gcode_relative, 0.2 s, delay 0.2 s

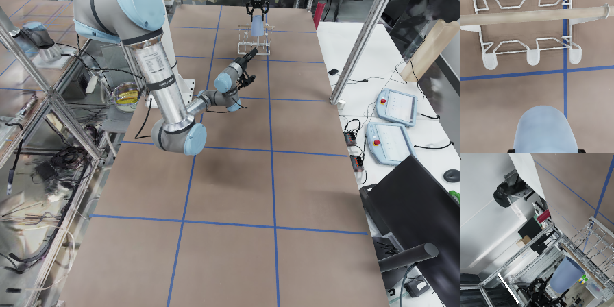R 460 7 290, 41 91 -8, -62 21 -76, 88. L 502 376 284, 8 -26 -96, 99 -6 10, 62. Camera 416 -1134 1018, -3 57 -82, 100 6 0

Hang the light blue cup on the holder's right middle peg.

T2 G91 G1 X0.8 Y6.5 Z-0.6 A1.3 B0.5 C0.4 S21.7
